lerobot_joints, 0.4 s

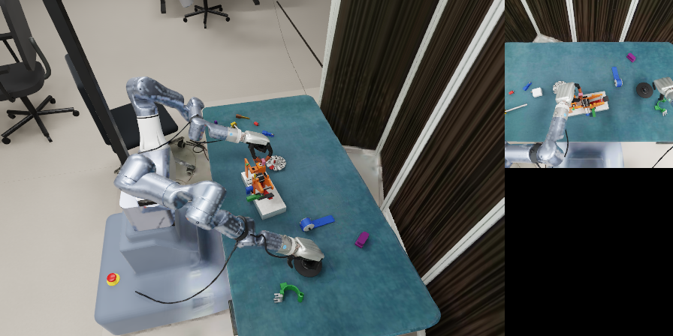R joints 55 -60 -2 -81 -30 26 -35, 471 -405 111, -22 15 -96, 97 13 -20, 58, tips -25 89 118, -39 136 135, -34 77 77, -48 82 64, -65 80 58. L joints -51 -116 -57 -114 17 90 82, 431 23 200, 13 -64 -76, 99 14 5, 13, tips -6 102 109, 12 112 144, 13 82 71, 32 78 72, 49 80 66. Camera 225 -829 1142, 12 65 -75, 98 -19 -1
{"right_j1.pos": 55.3, "right_j2.pos": -60.1, "right_j3.pos": -1.9, "right_j4.pos": -80.5, "right_j5.pos": -29.9, "right_j6.pos": 25.6, "right_j7.pos": -34.5, "right_grip.pos": 55, "right_thumb_x.pos": -25.1, "right_thumb_y.pos": 89.0, "right_thumb_z.pos": 117.8, "right_index_x.pos": -39.3, "right_index_y.pos": 135.9, "right_index_z.pos": 134.9, "right_middle_x.pos": -34.3, "right_middle_y.pos": 77.5, "right_middle_z.pos": 77.1, "right_ring_x.pos": -47.5, "right_ring_y.pos": 81.7, "right_ring_z.pos": 64.4, "right_little_x.pos": -65.3, "right_little_y.pos": 80.3, "right_little_z.pos": 58.2, "left_j1.pos": -51.2, "left_j2.pos": -116.0, "left_j3.pos": -57.5, "left_j4.pos": -114.5, "left_j5.pos": 17.0, "left_j6.pos": 90.3, "left_j7.pos": 81.9, "left_grip.pos": 12, "left_thumb_x.pos": -6.1, "left_thumb_y.pos": 102.5, "left_thumb_z.pos": 108.9, "left_index_x.pos": 12.1, "left_index_y.pos": 111.8, "left_index_z.pos": 143.6, "left_middle_x.pos": 13.1, "left_middle_y.pos": 81.6, "left_middle_z.pos": 71.5, "left_ring_x.pos": 32.4, "left_ring_y.pos": 78.4, "left_ring_z.pos": 72.2, "left_little_x.pos": 49.3, "left_little_y.pos": 80.3, "left_little_z.pos": 65.6}

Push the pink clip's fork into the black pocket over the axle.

{"right_j1.pos": 55.3, "right_j2.pos": -60.1, "right_j3.pos": -1.9, "right_j4.pos": -80.5, "right_j5.pos": -29.9, "right_j6.pos": 25.6, "right_j7.pos": -34.5, "right_grip.pos": 60, "right_thumb_x.pos": -24.8, "right_thumb_y.pos": 89.8, "right_thumb_z.pos": 117.0, "right_index_x.pos": -39.3, "right_index_y.pos": 135.5, "right_index_z.pos": 134.9, "right_middle_x.pos": -34.2, "right_middle_y.pos": 77.5, "right_middle_z.pos": 77.0, "right_ring_x.pos": -47.5, "right_ring_y.pos": 81.6, "right_ring_z.pos": 64.4, "right_little_x.pos": -65.3, "right_little_y.pos": 80.3, "right_little_z.pos": 58.2, "left_j1.pos": -55.4, "left_j2.pos": -116.3, "left_j3.pos": -57.3, "left_j4.pos": -109.7, "left_j5.pos": 14.7, "left_j6.pos": 90.5, "left_j7.pos": 73.2, "left_grip.pos": 0, "left_thumb_x.pos": -6.1, "left_thumb_y.pos": 102.4, "left_thumb_z.pos": 109.0, "left_index_x.pos": 12.1, "left_index_y.pos": 111.7, "left_index_z.pos": 143.6, "left_middle_x.pos": 13.1, "left_middle_y.pos": 81.6, "left_middle_z.pos": 71.5, "left_ring_x.pos": 32.4, "left_ring_y.pos": 78.4, "left_ring_z.pos": 72.2, "left_little_x.pos": 49.3, "left_little_y.pos": 80.3, "left_little_z.pos": 65.6}
